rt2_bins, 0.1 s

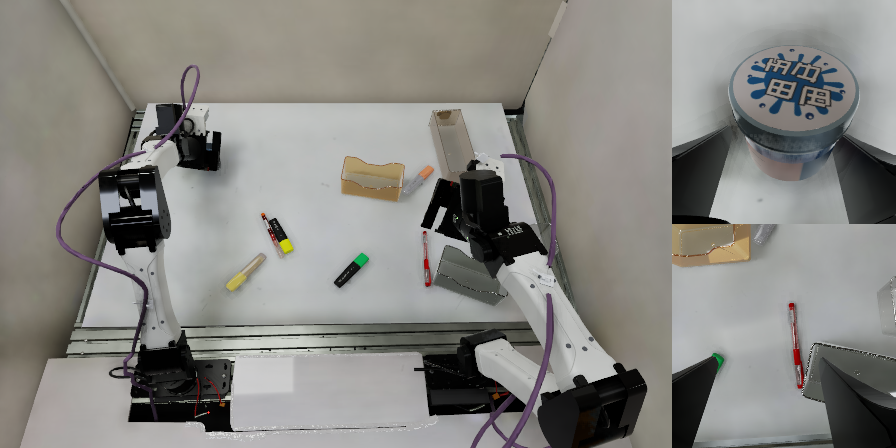R 273 -254 197, 76 -1 -65, -20 -95 -22, 82. L 569 332 28, 64 -13 -75, -18 -98 2, 80. Camera -179 -1 951, 51 -2 -86, -3 -100 1

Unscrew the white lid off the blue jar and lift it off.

0 128 128 128 128 128 128 0 128 128 128 128 128 128 1
